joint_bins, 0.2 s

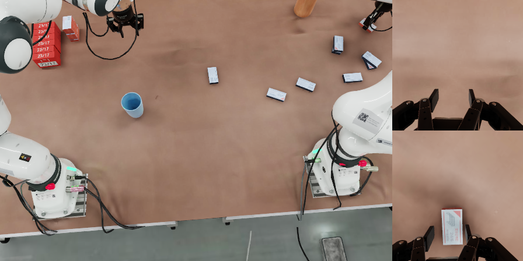R joints -38 43 11 -97 -11 138 -57, 594 -838 25, -1 0 -100, 59 -80 0, 58. L joints -24 22 -7 -111 4 132 -35, 536 222 144, 0 0 -100, 5 -100 0, 59. Camera -277 4 1184, 34 -2 -94, -8 -100 -1

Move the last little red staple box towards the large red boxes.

128 128 128 128 128 128 128 166 128 129 128 129 128 127 128 166
